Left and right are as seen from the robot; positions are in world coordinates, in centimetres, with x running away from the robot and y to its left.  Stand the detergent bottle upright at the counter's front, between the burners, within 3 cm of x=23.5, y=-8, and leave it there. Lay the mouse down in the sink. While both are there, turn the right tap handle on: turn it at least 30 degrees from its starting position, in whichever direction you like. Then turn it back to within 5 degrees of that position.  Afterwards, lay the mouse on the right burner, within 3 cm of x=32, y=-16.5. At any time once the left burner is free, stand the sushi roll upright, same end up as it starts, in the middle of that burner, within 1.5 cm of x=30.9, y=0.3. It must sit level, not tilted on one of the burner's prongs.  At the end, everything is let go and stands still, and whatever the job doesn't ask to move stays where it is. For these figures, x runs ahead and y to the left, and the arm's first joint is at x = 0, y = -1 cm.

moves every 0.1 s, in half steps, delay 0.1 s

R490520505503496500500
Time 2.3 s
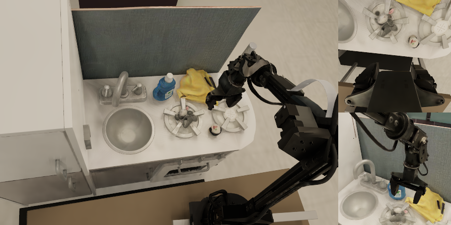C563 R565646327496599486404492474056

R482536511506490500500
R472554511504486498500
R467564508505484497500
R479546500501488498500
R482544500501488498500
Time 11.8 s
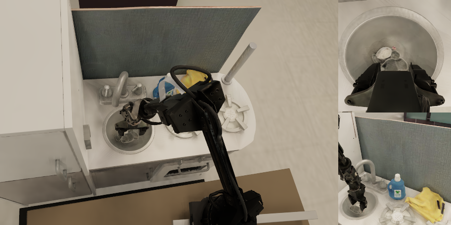C563 R512690321500600500400500491051

R582454518498538499500
R582464512498534499500
R500500500500500500500
R500500500500500500500
R508498494
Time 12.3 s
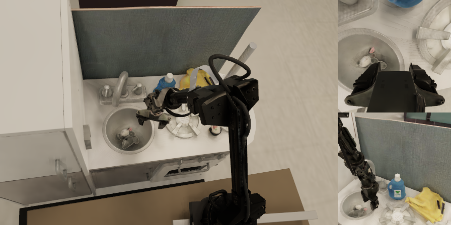C563 R524684325500600501401500512051

R510494498
R507494498
R505494497
R504496495
R526486504500512500500
R553478506500522500500
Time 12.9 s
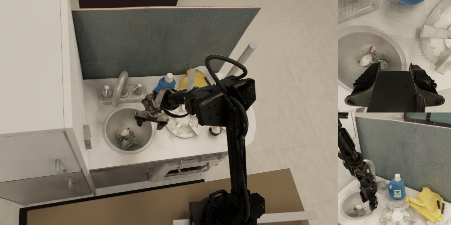C563 R525684325500600501401500513051

R570474507500530500500
R573474507498532499500
R573476504497530500500
R574476503497530500500
R572480499497532500500
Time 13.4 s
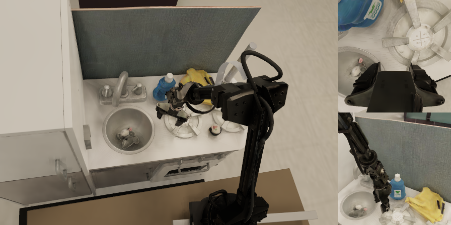C563 R540678328500600501406499535051

R571482497498530499500
R571484495497530500500
R570488492497528500500
R569490488497528500500
R568492485497528500500
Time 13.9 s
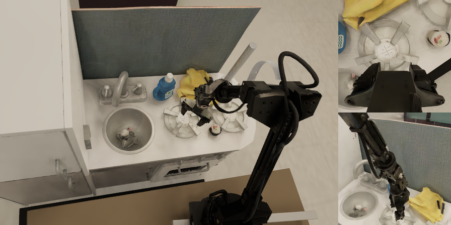C563 R557674329500600501417499557051

R567498481497530500500
R562500480497528500500
R537500484497518500500
R532502488497516500500
R533504486497516500500
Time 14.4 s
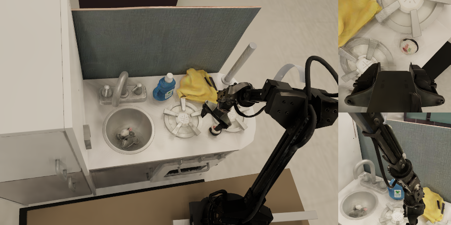C563 R570673327500600500430500571051

R534504485499514502500
R527506487497512500500
R517512486497510500500
R510514488497506500500
R509516487496508502500
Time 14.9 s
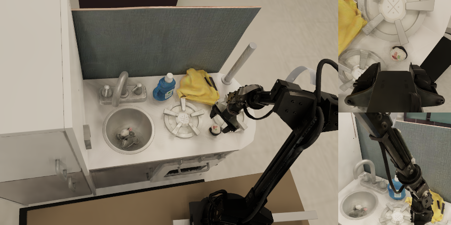C563 R577673326501600501437500578051

R509518487496508502500
R509518489497508500500
R508518491497506500500
R503514490
R499508492
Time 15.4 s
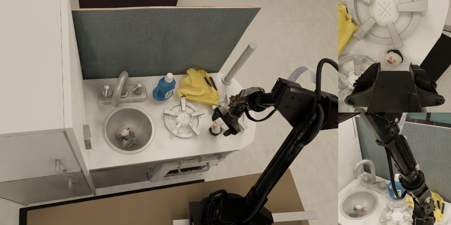C563 R579676325500600500441500581051

R500504494
R500504494
R498504496
R498506493
R498504496
R500502497
R498502496
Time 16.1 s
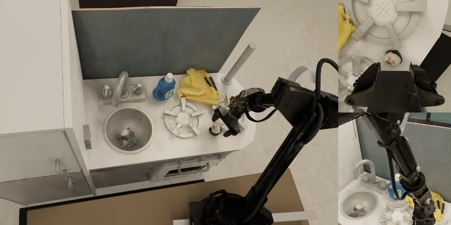C563 R579677325500600499441501581051

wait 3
R493514508
R487530515
R489534516
R493532518
R497522519
R497518516
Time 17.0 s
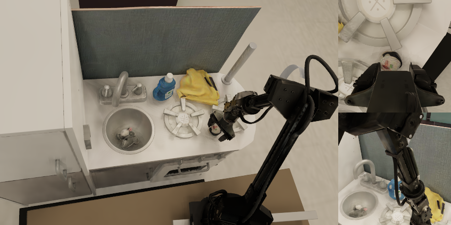C563 R578684323500600496443503582051

R498508517506500500460
R500500518506500500460
R500496518504498498463
R500496518504498498470
R498496517503500500471
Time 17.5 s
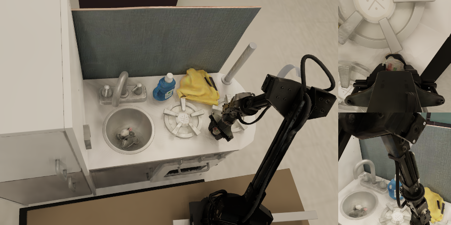C563 R578686323500600496443503582029

R498496517504500501471
R502482504
R505468494
R505454494
R501444498
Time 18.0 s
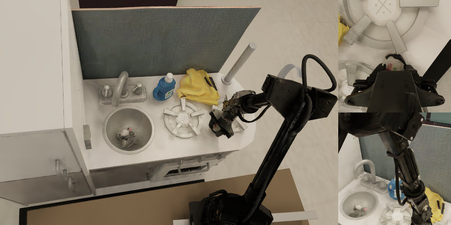C563 R578683325500600498442502581029

R501462498
R502484494
R500498487
R500498487
R500498487
R502498489
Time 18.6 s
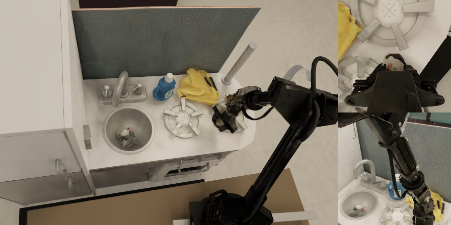C563 R578678327500600501442500581029

R502498491
R501498496
hold
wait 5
R476498506
R454494513
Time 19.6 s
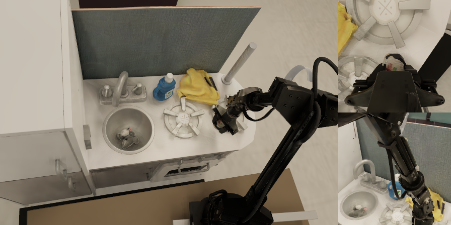C563 R578677325500600499443501582029

R439492516
R431490522
R428490525
R431492525
R452492525506496500490
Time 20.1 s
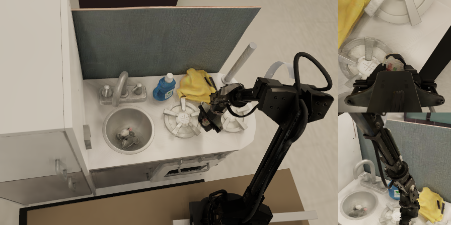C563 R565676326500600496444504583029

R459494526506496500490
R459496526
R459498526
R465502520
R474508518
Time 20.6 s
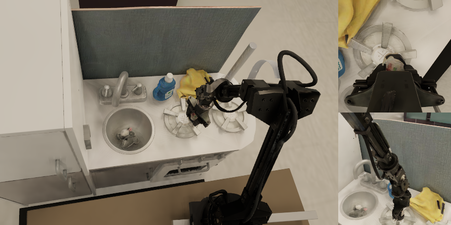C563 R556675329500600498443502582029

R483514514
R487518512
R487516512
R485516514
R487516515
